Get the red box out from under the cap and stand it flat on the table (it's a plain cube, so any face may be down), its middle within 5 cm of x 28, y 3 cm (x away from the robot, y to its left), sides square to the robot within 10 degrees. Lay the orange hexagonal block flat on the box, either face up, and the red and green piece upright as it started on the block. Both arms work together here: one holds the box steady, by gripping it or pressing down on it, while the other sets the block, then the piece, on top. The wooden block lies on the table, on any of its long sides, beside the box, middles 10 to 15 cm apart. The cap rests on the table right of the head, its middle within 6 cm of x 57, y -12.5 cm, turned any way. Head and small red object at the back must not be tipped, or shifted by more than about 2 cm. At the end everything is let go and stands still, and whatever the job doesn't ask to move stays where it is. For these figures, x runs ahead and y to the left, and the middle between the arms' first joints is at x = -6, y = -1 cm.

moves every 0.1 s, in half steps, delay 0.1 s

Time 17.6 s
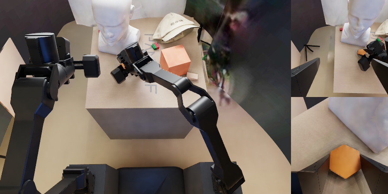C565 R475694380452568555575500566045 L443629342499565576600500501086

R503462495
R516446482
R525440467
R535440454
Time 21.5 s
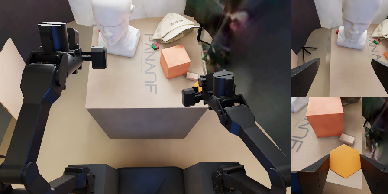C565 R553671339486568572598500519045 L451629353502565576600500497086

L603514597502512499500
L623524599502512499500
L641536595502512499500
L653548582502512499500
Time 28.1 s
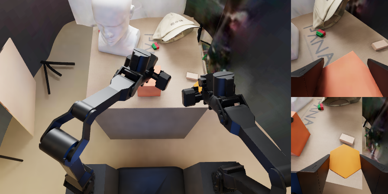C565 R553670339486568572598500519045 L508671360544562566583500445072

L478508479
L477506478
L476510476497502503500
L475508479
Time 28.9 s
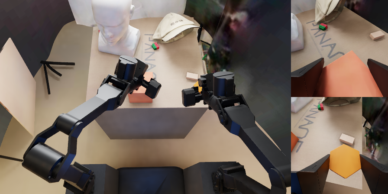C565 R553670339486568572598500519045 L499671352545562564582500443073

L495460497
L485448481512502493500
L469450461522504485500
L459460449525504483500
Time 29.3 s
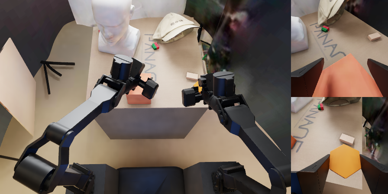C565 R553670339486568572598500519045 L496663348548557567582500442073

L460456447526504481500
L460458447526504481500
L461460449525506483500
L478474469515504490500
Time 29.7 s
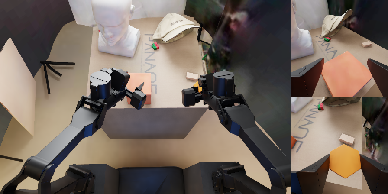C565 R553670339486568572598500519045 L488655338556537574580500440073

L493492488505502496500
hold
hold
hold
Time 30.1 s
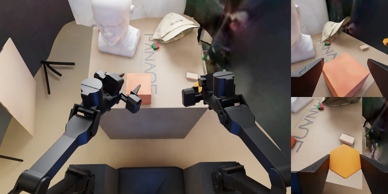C565 R553670339486568572598500519045 L487653337557534575580500439073

hold
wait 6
L496512498500500500460
L493522495500500500460
L491528495500500500460
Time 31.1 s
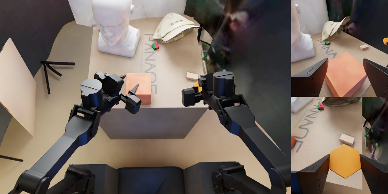C565 R553670339486568572598500519045 L486655337557534575580500439036

L492528493500500500472
L495524494500500500494
L493520495
L493518495500502500505
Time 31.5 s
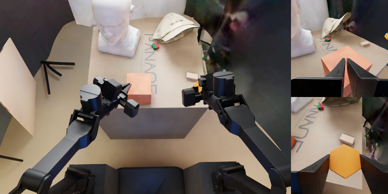C565 R553670339486568572598500519045 L485660335557534575580500440006

L493522495
L496518495
L496516495
L496516495
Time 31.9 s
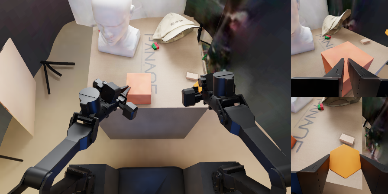C565 R553670339486568572598500519045 L484663334557534574579499439006

L497516497
L499510498
L498508501
L500510500
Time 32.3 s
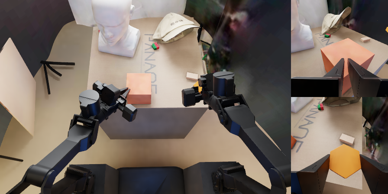C565 R553670339486568572598500519045 L483666334557534574579499439006

L500512500
L500510500
L500510500
L500510500
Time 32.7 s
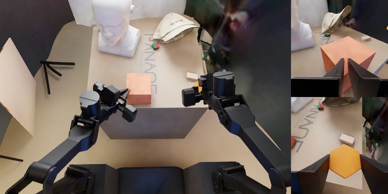C565 R553670339486568572598500519045 L483668334557534574579499439006

L500510500
L502510499
L500510500
L500510500
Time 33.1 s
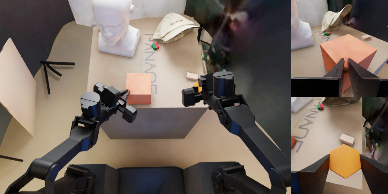C565 R553670339486568572598500519045 L483669334558534574579500439006

L500510500
L499512498
L497512497
L499510496
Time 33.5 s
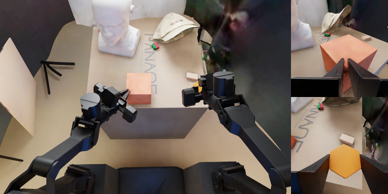C565 R553670339486568572598500519045 L483669334558532575579500439006

L500510497
L500508497
L499510496
L500510497
L499510498
L499510498
L499508498
L499508498
L500510497
R485496507500492500500 L500510497
R447486520499474498500 L499508498
R393478532497452497500 L500508497
